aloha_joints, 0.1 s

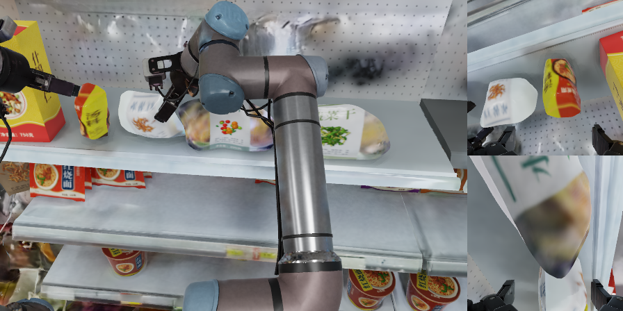R joints 111 -75 37 -80 -62 -68, 484 162 413, 21 60 -77, -96 -3 -28, 87. L joints 43 -125 72 -81 -57 -24, 356 332 501, 81 -6 -59, 12 99 7, 87. Camera -250 -248 877, 76 25 -59, 31 -95 0
[0.751, -2.177, 1.249, -1.421, -0.988, -0.413, 1.00, 1.944, -1.306, 0.653, -1.398, -1.074, -1.188, 1.00]

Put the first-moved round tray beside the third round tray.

[0.751, -2.177, 1.249, -1.421, -0.988, -0.413, 1.00, 1.704, -1.395, 0.586, -1.234, -0.995, -1.112, 1.00]
